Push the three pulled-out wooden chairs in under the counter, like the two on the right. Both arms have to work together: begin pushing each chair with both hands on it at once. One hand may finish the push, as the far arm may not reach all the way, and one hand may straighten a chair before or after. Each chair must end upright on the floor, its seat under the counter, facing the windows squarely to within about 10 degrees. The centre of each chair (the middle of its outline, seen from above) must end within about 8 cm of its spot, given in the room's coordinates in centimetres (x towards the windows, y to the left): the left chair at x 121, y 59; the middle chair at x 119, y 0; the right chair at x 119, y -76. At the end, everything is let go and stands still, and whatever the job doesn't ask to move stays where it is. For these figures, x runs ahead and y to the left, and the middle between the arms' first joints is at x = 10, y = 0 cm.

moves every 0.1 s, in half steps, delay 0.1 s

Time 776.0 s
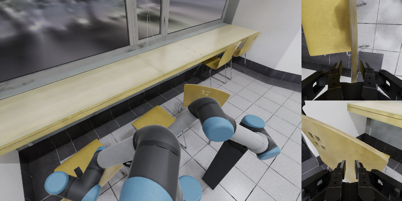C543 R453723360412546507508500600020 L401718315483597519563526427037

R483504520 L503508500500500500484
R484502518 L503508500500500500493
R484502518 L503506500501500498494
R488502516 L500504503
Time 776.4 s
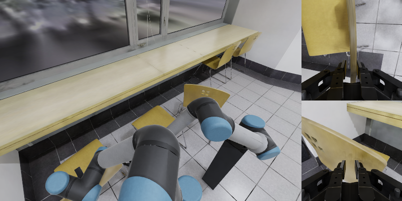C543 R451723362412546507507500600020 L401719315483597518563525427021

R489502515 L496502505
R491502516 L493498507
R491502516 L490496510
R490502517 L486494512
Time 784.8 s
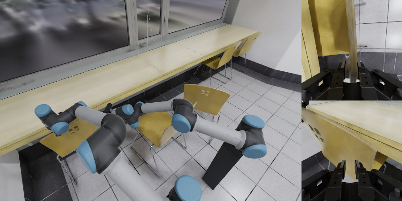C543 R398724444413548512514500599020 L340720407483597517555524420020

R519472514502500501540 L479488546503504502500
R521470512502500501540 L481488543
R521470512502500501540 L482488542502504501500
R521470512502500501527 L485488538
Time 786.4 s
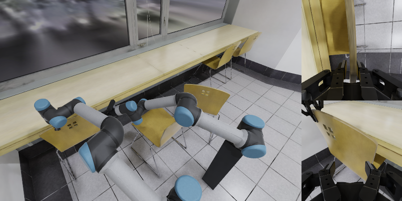C543 R405718446413549512514500599060 L333719419483597518553524419020

R509484509 L496490516
R506484509 L496490516
R506484509 L497490515
R506484509 L498490516
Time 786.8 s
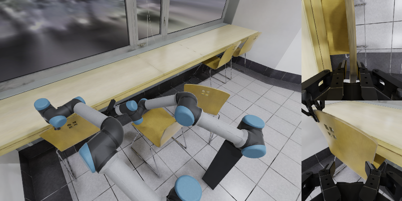C543 R406717446413549512514500599060 L332719420483597518553524419020

R506484509 L498490516
R507484507 L497490518
R507484507 L496490516502502501500
R507484507 L496490516
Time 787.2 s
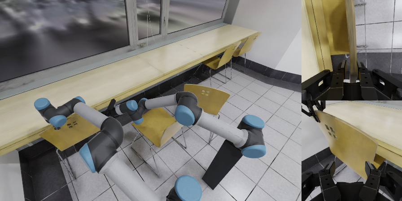C543 R406717446413549512514500599060 L332719421483597518552524418020

R506484509 L497490515
R506486509 L498490513
R504488508 L499490512
R504488508 L500490510
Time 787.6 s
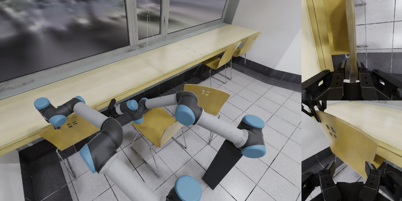C543 R407716446413549512514500599060 L331719422483597518552524418020

R503490507 L500490510
R503490507 L501490508
R503490507 L501490508
R501492506 L501490508
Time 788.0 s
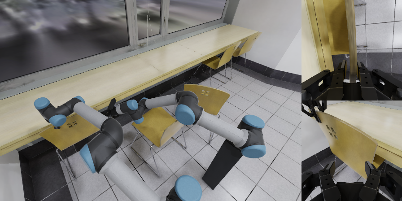C543 R407716446413548512514500599060 L331719422483597518552524418020

R502494504 L501490508
R500498503 L501490508
L501490508
L501490508
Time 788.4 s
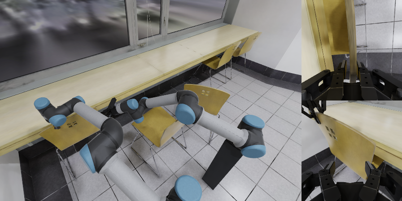C543 R407714447413548512514500599060 L331719422483597518552524418020

L501490508
L501490508
L501490508
L501490508
L501490508
L501490508
L501490508
L501490508
R500504497 L501490508
R500504497 L501490508
R500504497 L501490508
L501490508
L501490508
L501490508
R504496495 L504484505502502501540
R506490492 L507480500502502501540
R511456491 L513446499502502501540
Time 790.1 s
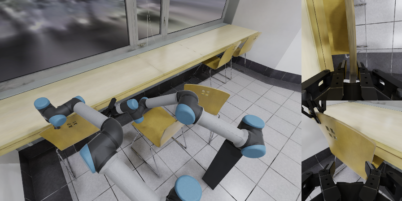C543 R407715447413548512514500599060 L331719422483597518552524418020

R514422491 L516412499500502503539
R527390490 L526382494500502503525
R538370488 L537364492500502503511
R558360485 L557354487
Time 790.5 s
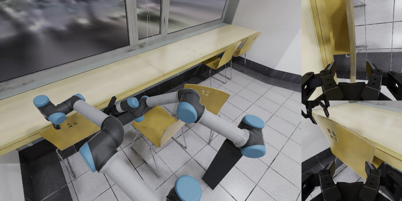C543 R409709446413549512514500599060 L333713422483597518552525418060

R574354482 L574350482
R598352477 L596348476
R583384484 L580380478
R596384483 L594380476
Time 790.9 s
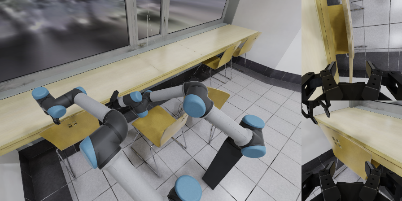C543 R417693443414549512514500599060 L341697420483597518551525418060

R573416488 L568410480
R553438494 L549434486
R533460499 L529454491
R518474503 L515470496
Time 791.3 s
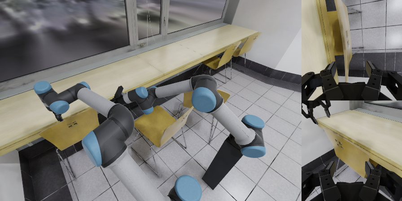C543 R425684441414549512514500599060 L349688418483597518551525418060

R511482505 L507478497
R506486505 L504480498
R502492504 L501484498
R500496503 L501488498
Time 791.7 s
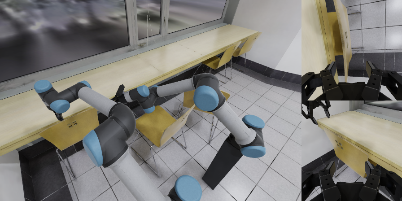C543 R428681441413548512514500599060 L351685417483597518551525418060

L500494500
R497502500
R497504500
R497504500
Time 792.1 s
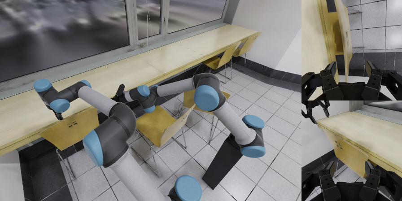C543 R428680442413548512514500599060 L352683417482597519551525418060

R497504500
R498506499
R498506499
R498506499
R498504499
R500504497
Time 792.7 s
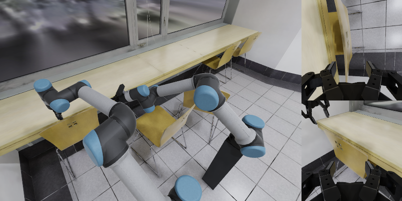C543 R427680442413548512514500599060 L352683417482597519551525418060

hold
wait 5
R509498514498502499500
R539494555492510494500
R585488615479524488500
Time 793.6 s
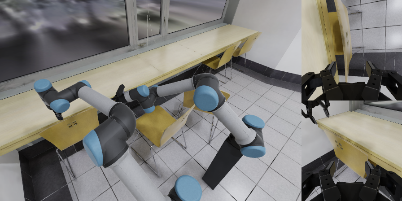C543 R428681442413548512514500599060 L351684417482597519551525418060

R647478682467540481500
R632478662470536483500
R690476701459550478500
R652480652467540484500
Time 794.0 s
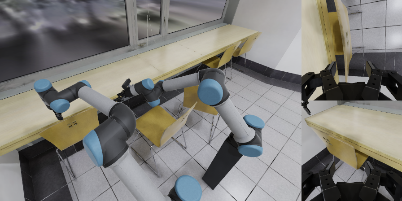C543 R440680458419556517526509596060 L351684417482597519551525418060

R722482685455556480500
R678484640464544484500
R759490664451562479500
R708492622462548485500
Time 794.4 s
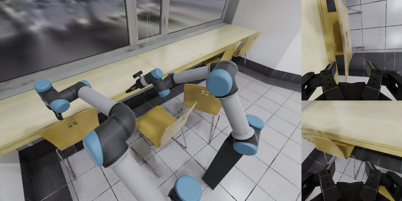C543 R462678478428565522546521586060 L351684417482597519551525418060

R789500632447568481500
R729500596459554485500
R809510592444574485500
R742508561457558488500
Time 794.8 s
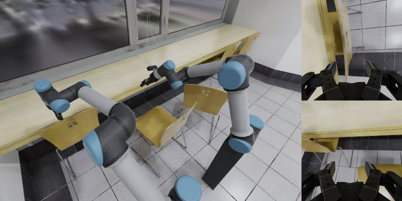C543 R488679492438574525564531570060 L351684417482597519551525418060

R814522544443578486500
R742518524455560490500
R802536495442578488500
R730528488457560491500
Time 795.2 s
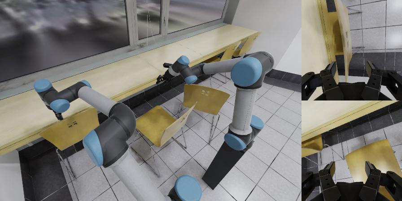C543 R521681500449583524582538542060 L351684417482597519551525418060

R776546455445578490500
R708536458457560494500
R740554424449574493500
R748568392443584493500
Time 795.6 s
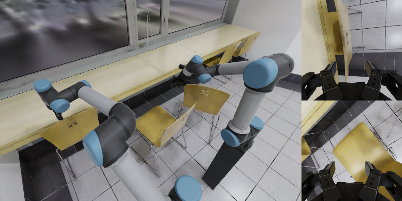C543 R552685497460589519591539508060 L351684417482597519551525418060

R698556406454568496500
R692566387451574497500
R667566381454570499500
R644564382457564498500
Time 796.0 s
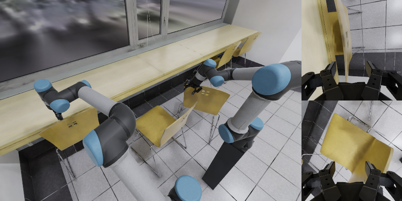C543 R579693487467594511590535472060 L351684417482597519551525418060

R610554402466552500500
R572536431478536499500
R541522460487522501500
R520510480493512500500
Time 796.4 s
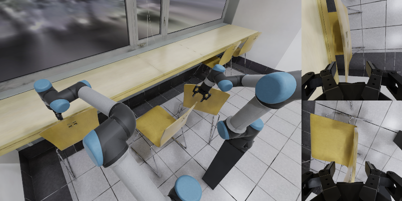C543 R596701473469595502579527445060 L351684417482597519551525418060

R510504490497506500500
R505500496
hold
hold
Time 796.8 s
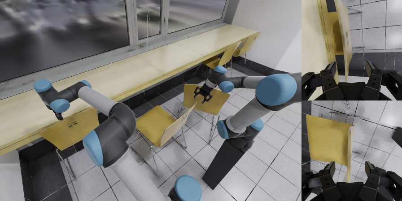C543 R597702471469595501577526441060 L351684417482597519551525418060

L507498507
L531496529501498498500
L569492562
L615488600502498497500
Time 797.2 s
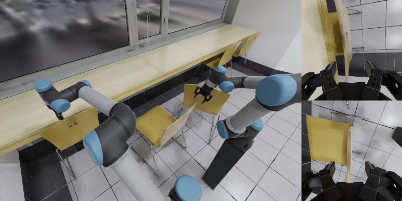C543 R598701471469595502577526441060 L352684418482597519551525418060

L671486636
L726484663504498495500
L690486630
L731488637
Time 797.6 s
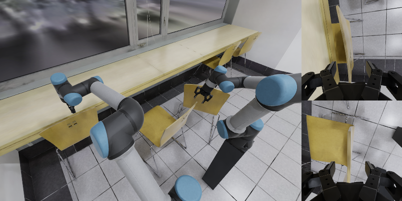C543 R598701471469595502577526441060 L371682434484597520552525418060

L774490636504500495500
L726492607
L778494604505500496500
L708496571
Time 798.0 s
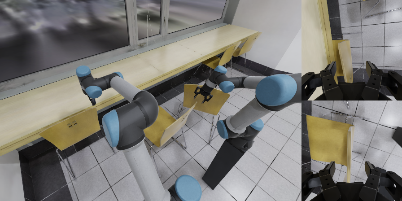C543 R598701471469595502577526441060 L399681450486597521553525419060

L765500567505498496500
L702500545
L764506537504498495500
L704506524
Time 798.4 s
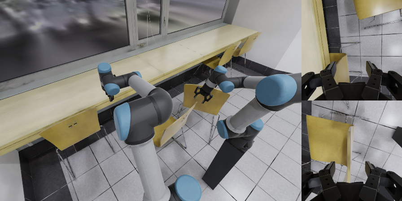C543 R598701471469595502577526441060 L428681459487596523553526420060

L764512510504498495500
L702510503
L757518483504498495500
L795528454505498494500
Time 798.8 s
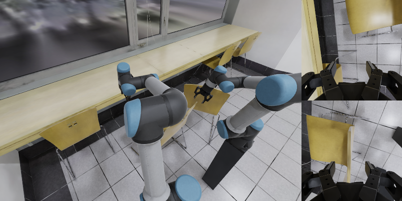C543 R597701471469595502577526441060 L457682461489596524554526420060

L742524455504498495500
L767534426505498494500
L692526439
L711536413504500495500
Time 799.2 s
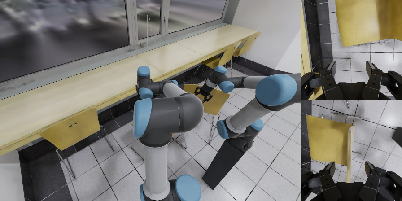C543 R597701471469595502577526441060 L488685456491596526556526421060

L722544387505500494500
L676538403504500495500
L680546383505498494500
L668552370505498494500
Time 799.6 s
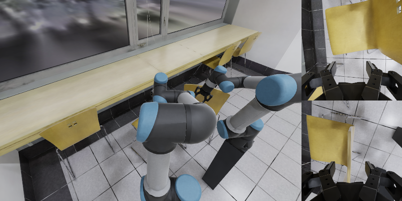C543 R597701471469595502577526441060 L513690445494596527556526422060

L662558358505498494500
L647560354505498494500
L620556364505500494500
L590550385505500494500
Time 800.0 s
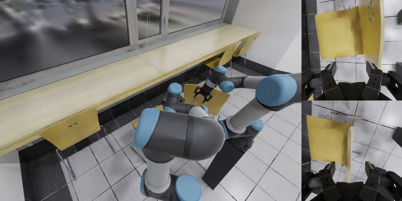C543 R597701471469595502577526441060 L533696430496596529558526423060

L562538414
L535524444
L519514467
L507508483
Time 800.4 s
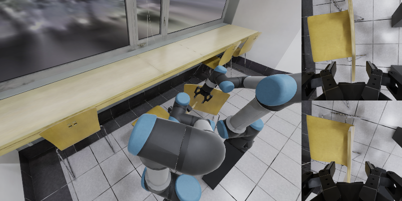C543 R597701471469595502577526441060 L542700419498595530558526423060

L501504491
L501502496
hold
hold
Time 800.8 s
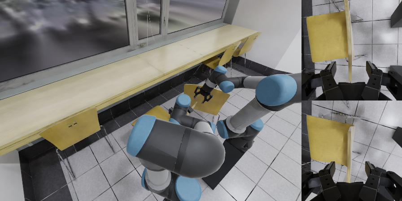C543 R597701471469595502577526441060 L543701417499595531558526423060

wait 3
R497512500 L498512503
R495522504 L495524506
R492534504 L493534510
R491542506 L490542510
R489546505 L489546512
R489548505 L489550512
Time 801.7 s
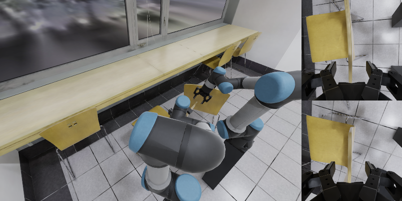C543 R597704472469595502577526441060 L543704418498595531558526423060

R488550503498502499500 L489550512
R490544503 L490544510497500500500
R490546503498502499480 L492544511497500500480
R492546501498502499480 L493546510497500500480
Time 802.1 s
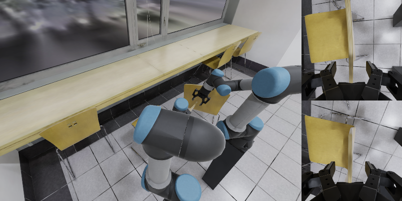C543 R595710473469595502576526441060 L541710419498595531558526423060

R489548502498500499480 L493548510497500500480
R489550502 L493550510
R489550502500500500493 L493552510498500499494
R489548502 L493550510
